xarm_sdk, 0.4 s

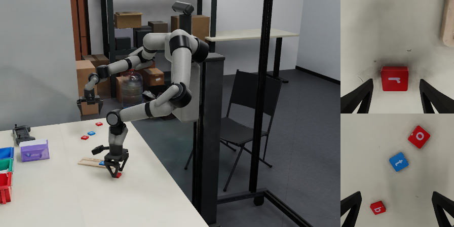R 447 -301 114, 1 9 -100, 100 -8 1, 88. L 426 214 20, 0 0 -100, -64 -77 0, 58. Base. Camera 727 1685 830, -33 -88 -34, -94 35 0
right.set_servo_cartesian([447.5, -300.6, 114.0, 179.6, -5.2, 85.2])
right.set_gripper_position(835)
left.set_servo_cartesian([426.2, 214.1, 20.5, 180.0, -0.1, -39.8])
left.set_gripper_position(546)
base.move(0.0, 0.0, 0.0)

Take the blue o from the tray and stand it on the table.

right.set_servo_cartesian([446.9, -297.1, 114.7, 179.6, -5.4, 85.7])
right.set_gripper_position(850)
left.set_servo_cartesian([429.8, 216.0, 36.5, 180.3, -0.4, -39.5])
left.set_gripper_position(549)
